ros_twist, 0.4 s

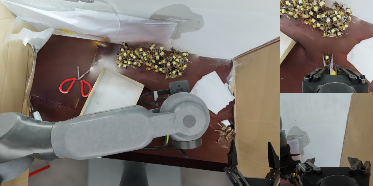R 233 -294 241, 98 -8 -18, -8 -100 -1, 89. L 352 -156 66, 21 -16 -96, 12 -98 19, 15. Camera 300 -12 717, 12 -2 -99, -1 -100 2

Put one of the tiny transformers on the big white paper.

right_twist: {linear: {x: 0.000, y: 0.000, z: 0.000}, angular: {x: 0.00, y: 0.00, z: 0.00}}
right_gripper: {position: 0.089}
left_twist: {linear: {x: -0.007, y: 0.037, z: -0.013}, angular: {x: 0.16, y: 0.06, z: -0.02}}
left_gripper: {position: 0.015}
